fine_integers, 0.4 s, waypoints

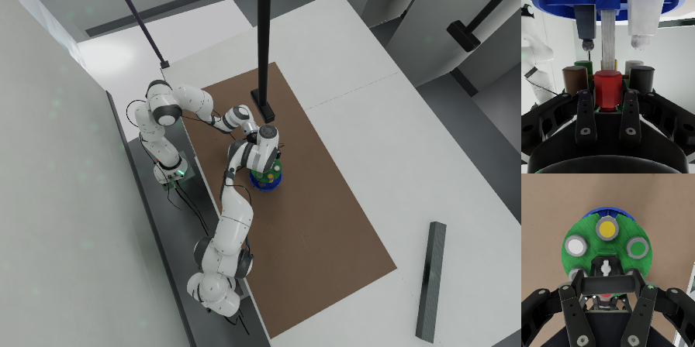R 478 37 307, 0 -1 -100, -100 2 0, 65. L 485 97 210, -7 -100 -2, 100 -8 0, 35. Camera 273 -331 1453, 13 28 -95, 91 -42 0
47841,3687,30713,21896,-22428,197,6491,48486,9720,21030,12820,11873,-12520,3478

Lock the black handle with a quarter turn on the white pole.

47931,3936,30552,27467,-15250,39,2483,48417,9549,21025,12795,11856,-12552,49
